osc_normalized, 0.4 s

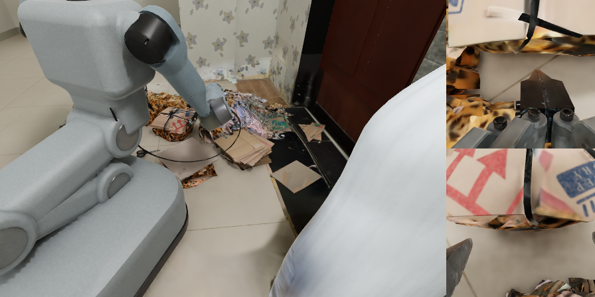R 534 42 126, 18 59 -78, 97 4 25, 95. L 540 330 128, 29 -50 -81, -94 0 -34, 0. Camera -519 -644 869, 72 33 -61, 42 -91 0

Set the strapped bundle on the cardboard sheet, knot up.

[0.007, 0.040, -0.153, 0.003, -0.004, 0.002, -0.87, 0.024, -0.045, -0.124, 0.023, -0.005, 0.017, 1.00]
